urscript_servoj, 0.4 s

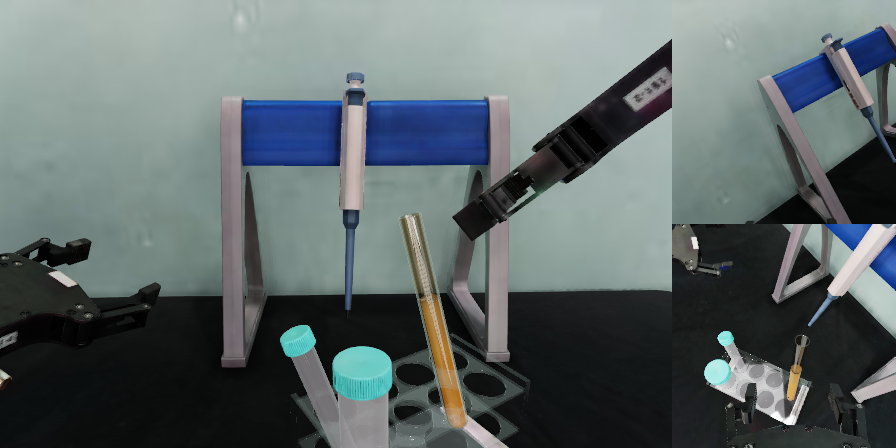R joints 52 34 -43 -89 26 57 39, 549 -61 211, 42 57 -71, 83 -55 4, 69. L joints -12 36 26 -81 -15 -7 1, 596 232 133, 95 -31 -7, -31 -87 -38, 69. Camera 275 39 275, 96 2 -29, 2 -100 0
servoj([0.8990, 0.6016, -0.7462, -1.5598, 0.4467, 0.9930, 0.6812]) # right
rq_move(0) # right
servoj([-0.2158, 0.6198, 0.4458, -1.4128, -0.2695, -0.1294, 0.0088]) # left
rq_move(0) # left

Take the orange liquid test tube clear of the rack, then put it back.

servoj([0.9531, 0.6088, -0.8077, -1.5445, 0.5125, 0.9947, 0.6532]) # right
